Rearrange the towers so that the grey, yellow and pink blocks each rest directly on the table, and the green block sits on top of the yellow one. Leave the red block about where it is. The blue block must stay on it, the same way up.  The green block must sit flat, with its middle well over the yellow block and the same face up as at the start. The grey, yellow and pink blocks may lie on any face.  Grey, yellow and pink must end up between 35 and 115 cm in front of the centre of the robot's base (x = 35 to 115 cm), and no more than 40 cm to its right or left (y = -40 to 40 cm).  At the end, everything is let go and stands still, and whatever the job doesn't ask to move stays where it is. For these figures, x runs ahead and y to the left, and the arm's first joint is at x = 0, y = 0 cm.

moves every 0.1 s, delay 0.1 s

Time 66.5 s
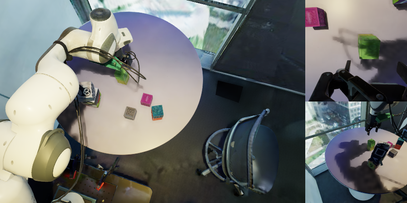C573 R457721366500600499406501534087e423620256

R498499498
R498499498
R498499498
R498499498
R498499498
R498499498
R499499499
R499498499
R499498499
R500498499
R500498499
R500498499
R500498499
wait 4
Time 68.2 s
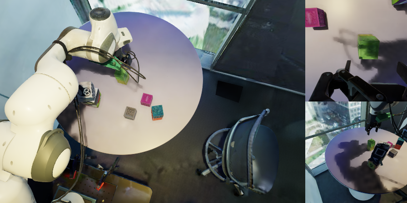C573 R457720366501600500406501534087e423620256

done
